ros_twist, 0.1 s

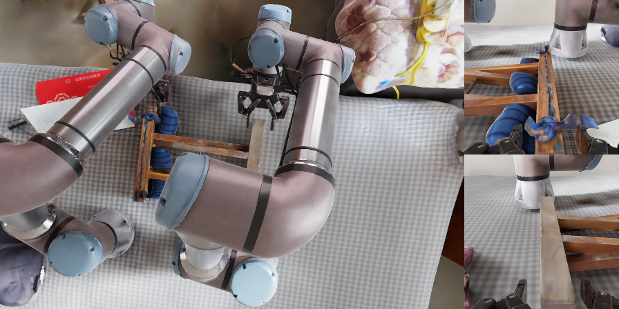R 397 -194 68, -81 -1 -59, 0 100 -2, 65. L 401 136 82, -81 0 -59, 0 100 -1, 65. Camera 324 -178 995, -2 6 -100, 13 -99 -6

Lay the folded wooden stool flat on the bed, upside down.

right_twist: {linear: {x: 0.009, y: 0.003, z: 0.026}, angular: {x: 0.02, y: -0.13, z: 0.00}}
right_gripper: {position: 0.065}
left_twist: {linear: {x: 0.010, y: 0.001, z: 0.026}, angular: {x: 0.03, y: -0.12, z: 0.00}}
left_gripper: {position: 0.065}
